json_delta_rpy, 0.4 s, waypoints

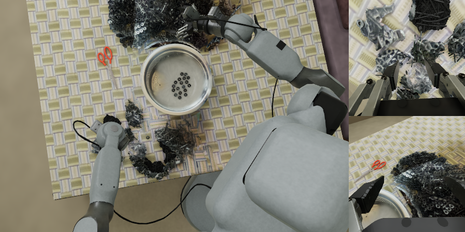R 538 -362 257, 82 13 -56, 15 -99 -1, 100. L 448 150 71, 1 4 -100, -2 -100 -4, 44. Camera 216 101 1482, 8 -13 -99, -82 -58 1

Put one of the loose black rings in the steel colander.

{"right": {"position": {"x": 1.0, "y": 0.0, "z": 0.9}}, "left": {"position": {"x": -77.0, "y": -88.6, "z": -16.0}, "rotation": {"roll": -0.3, "pitch": 0.6, "yaw": -18.1}, "grip": 0.32}}
